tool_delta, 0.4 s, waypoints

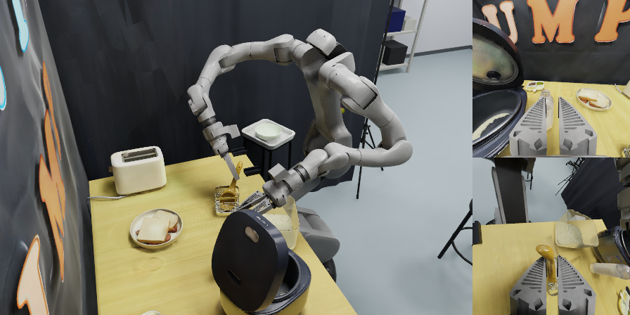R 0 976 1288, 43 81 -40, 2 -45 -89, 28. L 20 904 974, -83 34 -45, -47 1 88, 32. Camera 1123, 0 56 83, 100 0 0

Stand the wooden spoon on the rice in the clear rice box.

R500499502500500500472 L500500500500500500502
